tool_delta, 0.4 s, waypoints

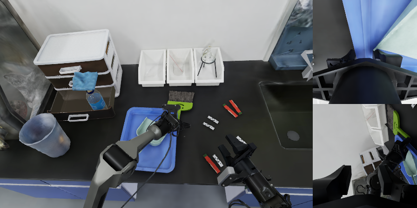R 189 633 275, -39 9 92, -29 93 -22, 45. L 17 829 466, 12 89 45, -99 5 16, 33. Camera 852, -7 81 59, 100 9 0

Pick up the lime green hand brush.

R501501500499499501499 L489506479498498498499
